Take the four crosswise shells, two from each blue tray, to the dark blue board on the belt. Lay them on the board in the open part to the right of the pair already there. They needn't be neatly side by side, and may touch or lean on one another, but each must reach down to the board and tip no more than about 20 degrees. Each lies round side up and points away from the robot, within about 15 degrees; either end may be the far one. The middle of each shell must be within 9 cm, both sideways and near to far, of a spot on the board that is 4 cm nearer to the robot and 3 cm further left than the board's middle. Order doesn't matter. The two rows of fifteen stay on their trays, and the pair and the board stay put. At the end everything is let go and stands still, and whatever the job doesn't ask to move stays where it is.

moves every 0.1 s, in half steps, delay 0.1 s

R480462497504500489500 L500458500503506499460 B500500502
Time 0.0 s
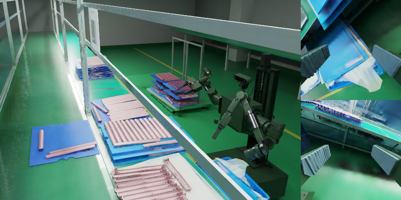C520 R568695839413536467456472585086e630703937 L594698627449584480524536590086e649693584 E500513

R462422495509500476500 L500420506508516496460
R455414496513502471500 L475410510510518497470e516424510
R453416494511502470500 L450418514508516496489e514420516
R453414494511502470500 L438432514508514496495
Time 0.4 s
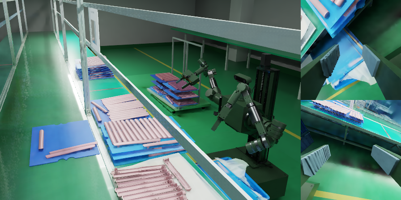C520 R561679838420551469451473583086e641678933 L590683627449585489532531589044e650683585 E500513

R454414492511500470500 L430444517508516494500
R469442493507500479500 L450468516506512496500e493462521
R482470496504502489500 L473486511503508499500e511470506
R487476500503502491500 L481490506503506499500
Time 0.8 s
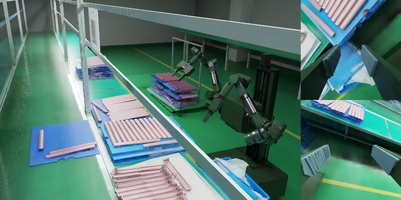C520 R553665836429565473447476581086e639654922 L579672630450587497541526588041e648673591 E500513

R487476500503500492500 L480492508503506499500
R488476498503500492500 L482494508503506499500
R488476498501500490500 L482494508501506496500
R488476498501500490500 L480492510501506496500e503478510
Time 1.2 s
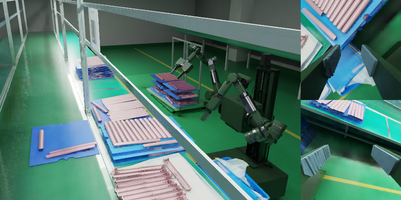C520 R550659836433569474446477581086e637648918 L576670629451587500543524587041e648671591 E500513

R492484499502502494500 L484496509e509482503
R492482497502502494500 L487496506502504501500
R490476499503500492500 L485498507503506499500
R488474498503500492500 L485498507503506499500
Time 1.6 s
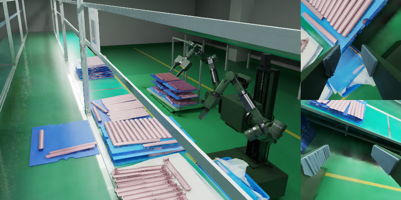C520 R548655836436573476445478581086e635643913 L573668630451587502545523586041e648667593 E500513

R488476498503500491500 L484498509503506499500
R488476498503500491500 L482496508503506499500
R486476497501500492500 L484496509501506496500
R488476498501500492500 L484498509501506496500
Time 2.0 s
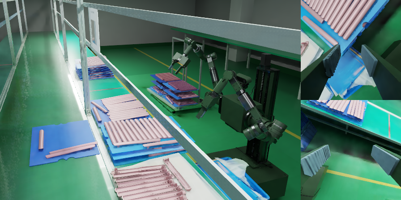C520 R545650836440577477443480580086e632637908 L570666630452588506548521585041e647666595 E500513

R492484497502502494500 L487500508e502490505
R492482497502502494500 L489500507503506499500e504492501
R490478499503500492500 L491498507503506499500
R488476498503500491500 L491500507503506499500
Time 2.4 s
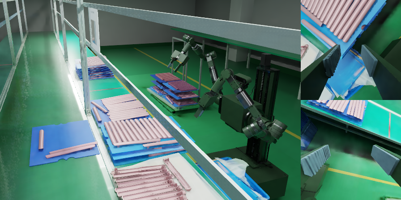C520 R543645835443580479443481580086e630633903 L567665631453588508551519584041e646664597 E500513

R488476498503500491500 L489500507503506499500
R487476495501500492500 L489500507503506499500
R487476495501500492500 L491500507503506499500
R488476498503500491500 L491500507501506498500
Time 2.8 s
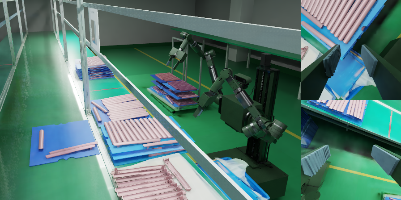C520 R541640835448583480442482579086e626629896 L566664631454588511553517583041e646664598 E500513

R492482497503500492500 L491502507
R492482497502500494500 L488504509503504499500
R490478499503500492500 L485504507503506499500
R488476498503502492500 L483506507503506499500
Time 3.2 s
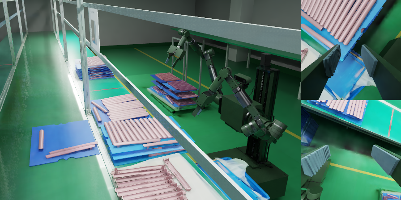C520 R539636835452586482441483579086e622625890 L564663631454588513555516582041e645663599 E500513

R489476496503502492500 L484506509503506497500
R489476496501500490500 L484506509503506497500
R487476495501500490500 L482506508501506498500
R487478495503500492500 L482506508501506498500
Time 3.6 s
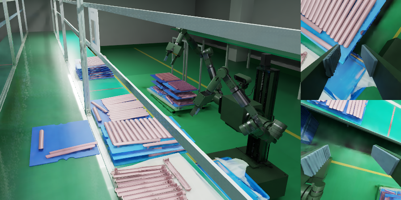C520 R536630834457589484440485579086e617622881 L561663632456588517558514580041e643662601 E500513

R491484497 L487506508
R492484497502500494500 L487506508503504499500
R491478497503500491500 L485506507503506499500
R487476495503500491500 L484506509503506499500
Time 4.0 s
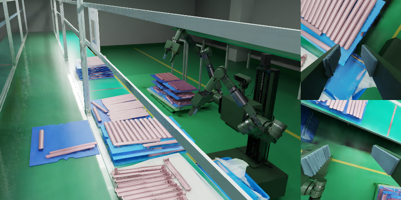C520 R534626834461591485439486578086e612620873 L559663632457588519560513579041e641662603 E500513

R487476495503502492500 L484504509503506499500
R489478496501502492500 L482504508503506499500
R489478496501500490500 L482506508503506499500
R487478495503500491500 L482506508503506499500
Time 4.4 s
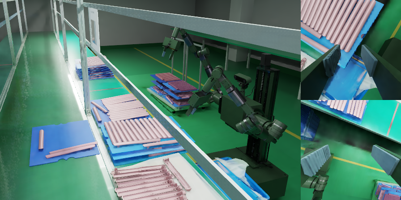C520 R532620834466593487438488578086e604618859 L556663633458588522563511577041e639661605 E500513

R490486492502502494500 L487506508
R492480497502500494500 L487504506501504498500
R491478497503500492500 L485504507503506499500
R487472495503500492500 L482502508503506499500
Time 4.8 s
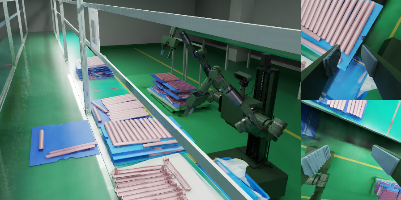C520 R529617833470595489438490577086e597615850 L553663634459588524565510575041e638660605 E500513

R488472498501500492500 L483504507503506497500
R488472498501500490500 L485504507503506497500
R488472498503500491500 L484504509503506499500
R489472496503500491500 L484504509503506499500
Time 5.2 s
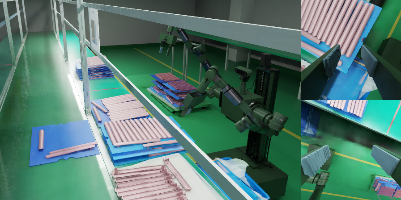C520 R527611832476597491437491577086e593607848 L550663634461588527567508574041e636657602 E500513

R492478497502500494500 L487504506
R492478499500500494500 L487504506501504498500
R490476499501500492500 L485504507501506498500
R489472496503500491500 L485504507503506499500
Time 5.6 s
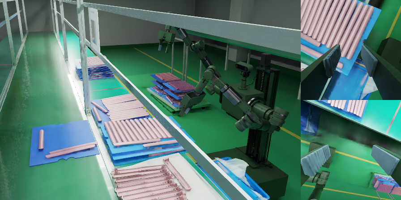C520 R525607832480598492436493577086e590599847 L547663635462588529569507572041e635654600 E500513

R488472498503502491500 L485504507503506499500
R488472498503500491500 L485504507503506497500
R488472498503500491500 L485504507503506497500
R489472496501500490500 L485504507503506499500
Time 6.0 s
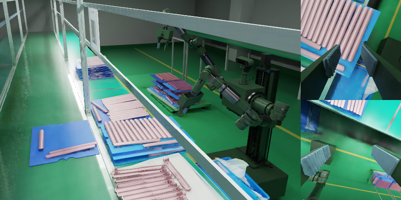C520 R522602832485599495436494577086e587591846 L544663635464588531572505570041e634651599 E500513

R492476497501500492500 L488504509
R492478499503500492500 L491504507503504499500
R492480497502500494500 L489504507
R492482497502500494500 L489504507503504499500
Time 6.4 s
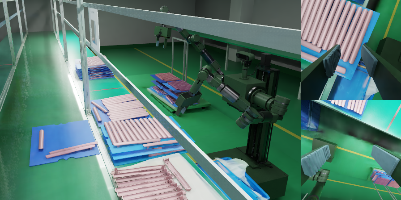C520 R520597831490599496436496577086e584584845 L542663635465587533573504568041e633647597 E500513

R494484498 L491504507
R494484498501500496500 L493504508501504498500
R494486498499500496500 L493506508
R496486499499500496500 L494504506503504499500
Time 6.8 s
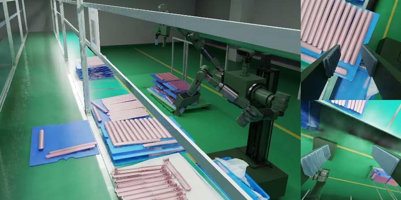C520 R519594831493600498436497576086e582579844 L540663636466587535574503567041e633645597 E500513

R496488499 L494504506
R496490499501502496500 L495504507
R496492499e495478507 L495506507
R496490499e498484506 L495504507500504500500
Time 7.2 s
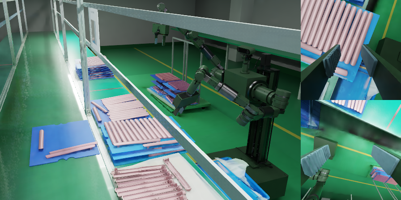C520 R518593831495600499436498577086e581576844 L539663636466587536575502566041e633643597 E500513

R498490499501500498500 L495504507
R498494499 L497506508
R499494497e498486506 L497504508
R498494499499500497500 L497506508503502499500
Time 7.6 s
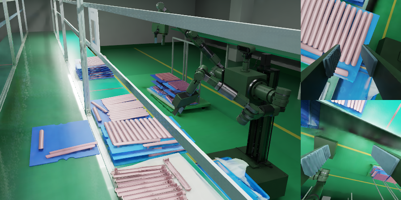C520 R517591831496600500436498577086e580573843 L538663636466587536575502566041e632642597 E500513

R499492497 L497504508
R500494500501500498500 L497504508
R500496500 L497506508
R498494499 L497504508500504500500
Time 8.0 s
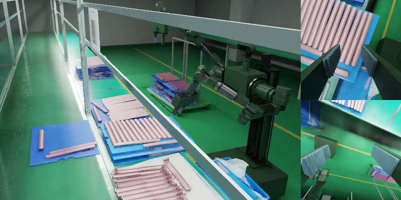C520 R517590831497600499436499577086e579572843 L538663636467587536576502565041e632641597 E500513

R499494497501500498500 L498504506
R499494497 L497506508
R498492499e497484508 L497506508
R498496499499500496500e498488506 L495504507
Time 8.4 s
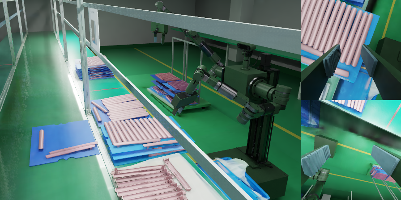C520 R516590831498600500436498577086e579570843 L537663636467587537576501565041e632640597 E500513

R499492497 L497502503501502498500
R500496500 L499504504
L499504504
L501504504
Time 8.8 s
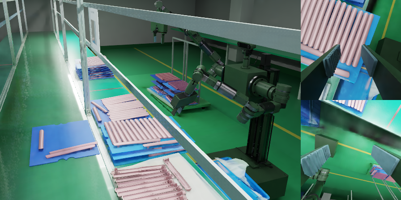C520 R516589831499600500435499576086e578569843 L536663635467587537576501565041e632640597 E500513

L501504504
hold
hold
hold
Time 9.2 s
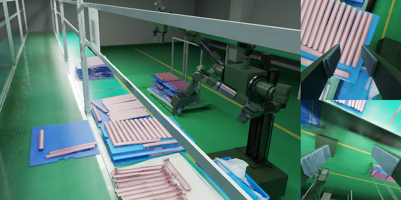C520 R516589830499600500435500576086e578569843 L537663636467587537576501564041e632640597 E500513

hold
hold
hold
B505498497
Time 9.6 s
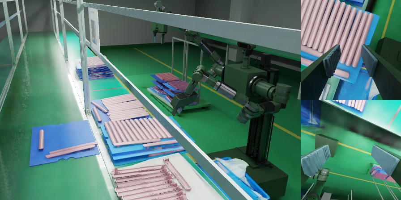C520 R516589831499600500435500576086e578569843 L537663636468587537576501564041e632640597 E500513

B509497494
B514495492
B517494492
B518493490
B518493490
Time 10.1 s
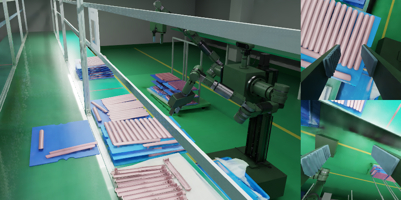C520 R514589832499600500436500577086e576569844 L532663637468587538577501564041e627640597 E500513

B518492490
B518492490
B518493490
B518493490
